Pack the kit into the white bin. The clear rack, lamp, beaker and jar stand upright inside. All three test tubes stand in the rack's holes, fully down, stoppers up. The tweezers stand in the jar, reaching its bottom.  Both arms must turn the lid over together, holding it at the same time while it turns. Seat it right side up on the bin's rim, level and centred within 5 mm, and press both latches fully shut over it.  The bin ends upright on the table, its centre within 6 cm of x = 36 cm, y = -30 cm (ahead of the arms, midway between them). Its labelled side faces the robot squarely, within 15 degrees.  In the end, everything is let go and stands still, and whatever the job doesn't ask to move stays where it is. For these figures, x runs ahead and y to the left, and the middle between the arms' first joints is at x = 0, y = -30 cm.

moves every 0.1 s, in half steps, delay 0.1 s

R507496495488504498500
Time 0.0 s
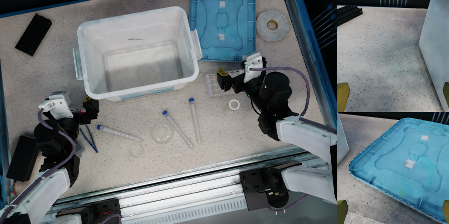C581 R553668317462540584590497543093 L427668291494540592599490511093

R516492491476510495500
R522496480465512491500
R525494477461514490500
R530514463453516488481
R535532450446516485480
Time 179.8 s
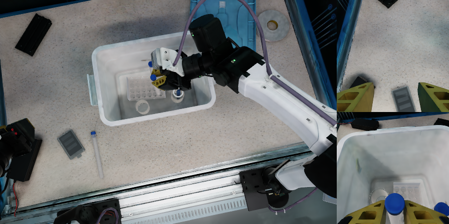C581 R489642294414549487487504599014 L406634263478574563594500533042

R488478498509492514500
R491480496509492514500
R491484496507492514500
R491482496507492514500
R488476500509492516500
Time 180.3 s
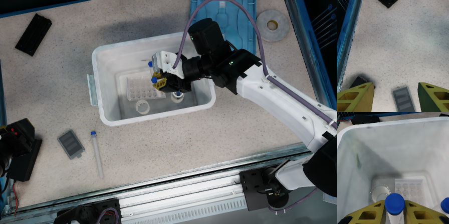C581 R489645293414549486487505599014 L406634263478574563594500533042

R488470500509492516500
R488468500509492516500
R488466500509492516500
R488466500509492516500
R488466498509492514500
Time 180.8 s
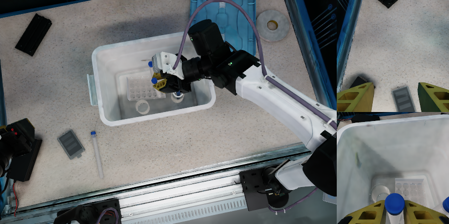C581 R489645293414549486487505599014 L406634263478574563594500533042

R490470498508494512500
R492476498506496509500
R496480501505498507500
R498486502505498505500
R500490500
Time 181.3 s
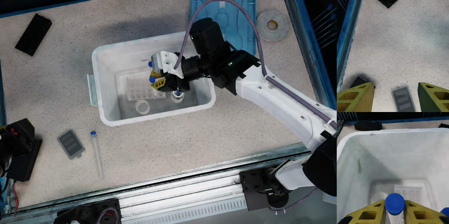C581 R488643293412544485483501599014 L406634263478574563594500533042

R500492500
R502494500
R502494500
R502494500
R500494498
R500494500
R502494500
R502494500
R500494500
R500494498
R500494500
R502500500
R502506500
R502512500
R502518500
R500524500
R500530500
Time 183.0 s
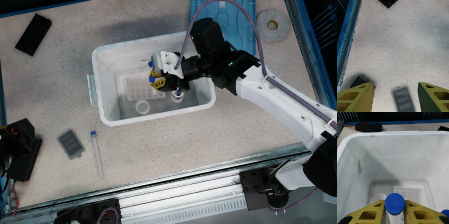C581 R488643293411544484483500599014 L406634263478574563594500533042

R500532500
R500534500
R500536502
R498538502
R497540504
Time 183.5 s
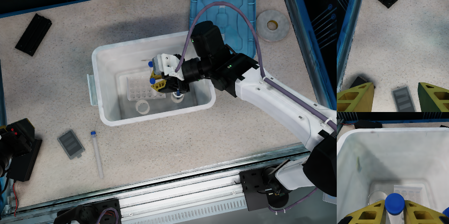C581 R488645292411543485483499599014 L406634263478574563594500533042

R497546504
R497544504
R495548503495500495500
R495554503495500495500
R497554504493502494500
